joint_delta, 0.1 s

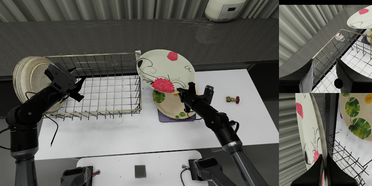R joints 10 59 -44 30 22 68, 323 -202 267, 82 31 -48, -51 1 -86, 3. L joints 4 66 -81 -35 51 68, 332 216 416, 84 -38 -38, -54 -68 -50, 40. Camera 4 5 865, 47 -3 -88, -6 -100 0

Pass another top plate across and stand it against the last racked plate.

R532543399533510459497 L432495525587436491501
